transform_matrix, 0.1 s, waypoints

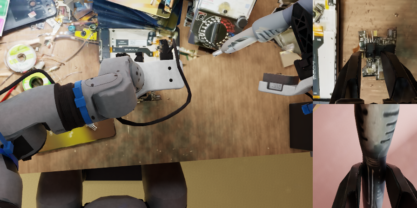R 325 -257 242, 95 27 -14, -11 75 65, 26. L 245 -58 17, 3 -33 -94, -99 -10 1, 23. Camera 170 15 697, 5 -14 -99, -1 -99 14
right matrix: -0.282 -0.113 0.953 0.325 0.602 0.752 0.267 -0.257 -0.747 0.649 -0.144 0.242; gripper: 0.026
left matrix: 0.097 -0.995 0.025 0.245 -0.938 -0.100 -0.331 -0.058 0.332 0.008 -0.943 0.017; gripper: 0.023

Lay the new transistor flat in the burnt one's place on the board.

right matrix: -0.281 -0.110 0.954 0.325 0.604 0.752 0.264 -0.257 -0.746 0.650 -0.145 0.242; gripper: 0.000
left matrix: 0.102 -0.995 0.025 0.245 -0.939 -0.104 -0.328 -0.058 0.328 0.010 -0.945 0.037
